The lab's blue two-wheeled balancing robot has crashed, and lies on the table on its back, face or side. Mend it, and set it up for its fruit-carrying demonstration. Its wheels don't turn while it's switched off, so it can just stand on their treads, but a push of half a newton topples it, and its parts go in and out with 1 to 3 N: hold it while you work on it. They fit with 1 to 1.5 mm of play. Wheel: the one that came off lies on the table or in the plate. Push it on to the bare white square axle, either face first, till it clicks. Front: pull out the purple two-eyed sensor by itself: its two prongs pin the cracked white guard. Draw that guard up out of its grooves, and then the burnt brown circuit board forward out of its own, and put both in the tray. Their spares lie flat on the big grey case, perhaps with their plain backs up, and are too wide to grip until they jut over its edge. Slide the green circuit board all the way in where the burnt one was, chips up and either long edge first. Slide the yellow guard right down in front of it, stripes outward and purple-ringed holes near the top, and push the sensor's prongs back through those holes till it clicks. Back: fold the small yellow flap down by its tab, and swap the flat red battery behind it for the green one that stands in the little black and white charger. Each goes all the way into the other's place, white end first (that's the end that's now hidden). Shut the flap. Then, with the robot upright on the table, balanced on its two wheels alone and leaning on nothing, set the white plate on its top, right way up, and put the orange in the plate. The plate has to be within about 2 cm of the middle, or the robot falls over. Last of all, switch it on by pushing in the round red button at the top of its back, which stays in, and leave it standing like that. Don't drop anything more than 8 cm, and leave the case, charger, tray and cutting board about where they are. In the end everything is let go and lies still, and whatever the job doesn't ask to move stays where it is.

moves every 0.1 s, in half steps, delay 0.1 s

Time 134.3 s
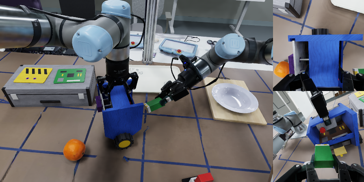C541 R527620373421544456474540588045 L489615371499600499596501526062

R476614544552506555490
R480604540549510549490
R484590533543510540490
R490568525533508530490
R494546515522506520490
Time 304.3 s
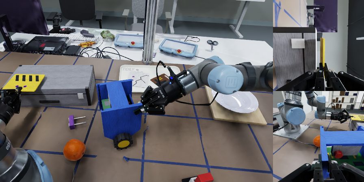C541 R504616357415546474472501596014 L381625397499500600500400500005

L500464500
L500482500
L497490501
L497494501
L497496501
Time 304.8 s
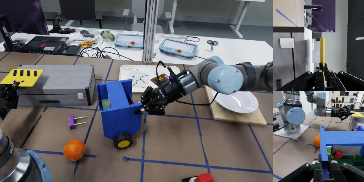C541 R504616357415546474472501596014 L381620397499500600500400500005

hold
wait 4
L505498503502502501495
L514488515503510507495
L531470529504520515495
L553450547508534527495
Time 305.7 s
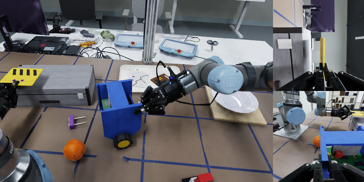C541 R504616357415546474472501596014 L381618397500500600501400500005

L577426561513548538495
L602404571516562550495
L625386572523576562495
L649370567529586571495
L670360553535596580495
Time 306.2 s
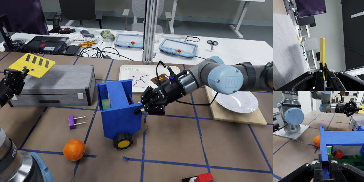C541 R504616357415546474472501596014 L393607406527496596521403490005

L685354531541604585495
L695352507548610589495
L695354479554616594495
L688358453559618594495
L675366427564622593495
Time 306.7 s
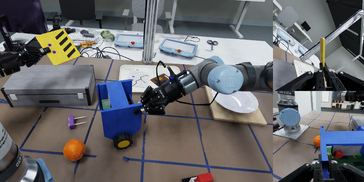C541 R504616357415546474472501596014 L421585411574501567545425451005

L655374406567622590495
L631382392567622586495
L605390381567620583495
L580396378564618576495
L554402380560612571495
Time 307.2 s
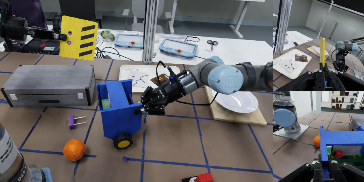C541 R504616357415546474472501596014 L444567398595529515525468408005

L533410386555604565495
L516416397550596557495
L502424409543584550495
L495434423536572542495
L492446438528558534495
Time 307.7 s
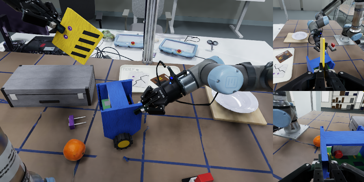C541 R504616357415546474472501596014 L449554381578559481478497402005

L492460455520542524495
L495474472511528515495
L497484483506516509495
L500490490504508505495
L501496496
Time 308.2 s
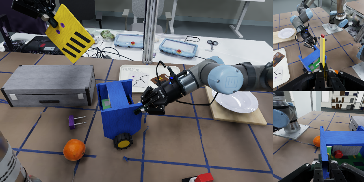C541 R504616357415546474472501596014 L447548375565570472458503409005

hold
hold
L505504496502504501495
L517522490506514509495
L531548483515530517495
L549578475524546529495
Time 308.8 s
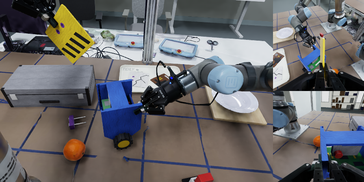C541 R504616357415546474472501596014 L448548374563572471455503411005

L563604468533562540495
L575620469542574549495
L583626472550582554495
L589622477556584556495
L590610482560582554495
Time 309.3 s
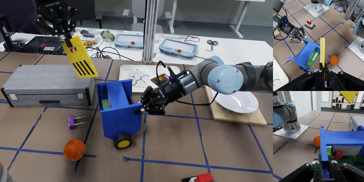C541 R504616357415546474472501596014 L457563370536588469428505431005

L591594488561576549495
L586574489558566543495
L575556491551554535495
L558538494539540525495
L538524495526526515495
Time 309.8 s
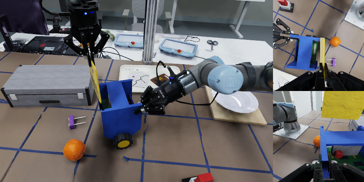C541 R504616357415546474472501596014 L470577368503600491407500464005

L522514496514514507495
L511508498507508505495
L504506498
L501504498
L501504498
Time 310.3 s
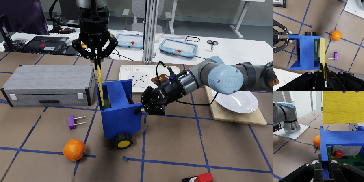C541 R504616357415546474472501596014 L474579368498600499404498472005

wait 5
L498506499501500498495
L497512498501500496495
L494514498
L494516498
L496516499502502497495
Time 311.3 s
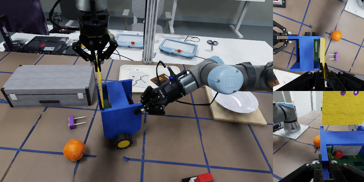C541 R504616357415546474472501596014 L474580368499600499404498473005

L496516499
L498514499
L498514499
L500512500
L500510500
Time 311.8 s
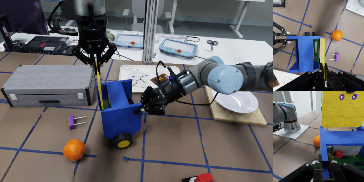C541 R504616357415546474472501596014 L473583367500600500404500473005

L500510500
L500508500
L500508500
L499506502
L499506502
